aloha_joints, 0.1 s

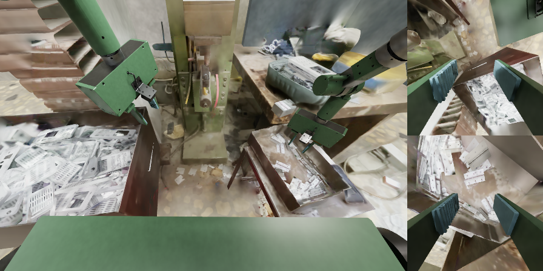R joints 44 97 -88 -105 6 -29 47, 485 -400 775, 0 -1 -100, 71 70 -1, 53. L joints -37 71 -7 -109 -120 93 18, 434 158 1004, 16 -6 -99, -91 37 -17, 55. Torso joints 522. Base. Head 0 50. Camera 138 0 1259, 64 1 -77, 1 -100 0
[-0.645, 1.242, -0.131, -1.907, -2.096, 1.616, 0.312, 0.63, 0.762, 1.697, -1.529, -1.828, 0.104, -0.506, 0.823, 0.61, 0.522, 0.000, 0.000, 0.000, 0.000, 0.874]

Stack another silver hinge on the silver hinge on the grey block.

[-0.645, 1.242, -0.131, -1.907, -2.096, 1.616, 0.312, 0.64, 0.679, 1.667, -1.516, -1.768, 0.023, -0.480, 0.723, 0.59, 0.522, 0.000, 0.000, -0.001, 0.000, 0.875]
